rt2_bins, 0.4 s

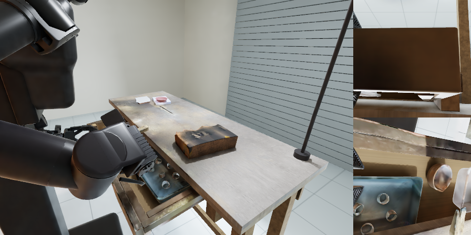R 174 -333 9, 18 67 -72, 94 10 32, 21. L 79 209 -107, 97 9 -23, 23 3 97, 74. Camera 60 -835 390, 42 82 -38, 89 -46 0

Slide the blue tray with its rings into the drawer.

0 128 128 128 128 128 128 200 159 131 128 128 128 128 175
